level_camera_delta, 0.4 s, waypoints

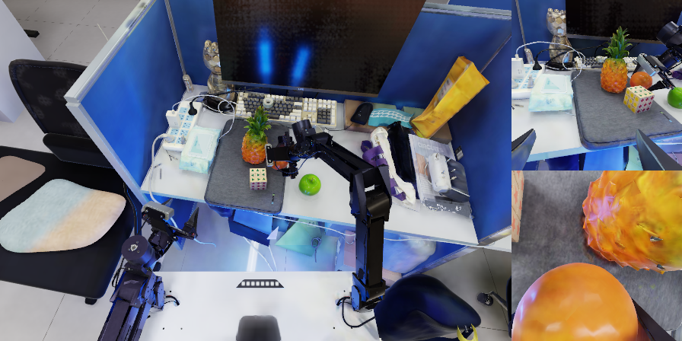R 99 843 593, -46 83 31, -11 -40 91, 75. L -205 737 348, 39 7 92, 92 -10 -38, 88. Camera 902, 1 84 54, 100 -1 0

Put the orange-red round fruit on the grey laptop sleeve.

R500500500500500500512 L500500500
